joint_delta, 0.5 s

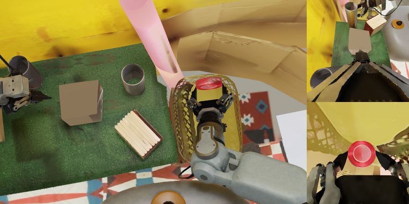R joints -46 54 -39 101 -127 12 -69, 444 -160 -34, 79 -18 -59, 2 97 -26, 77. L joints 122 22 -61 -90 -53 -12 55, 409 276 150, 1 -64 -77, -100 -2 0, 0. Camera 165 37 1111, 21 -2 -98, -10 -100 0

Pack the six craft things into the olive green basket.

R500501501500500501501510
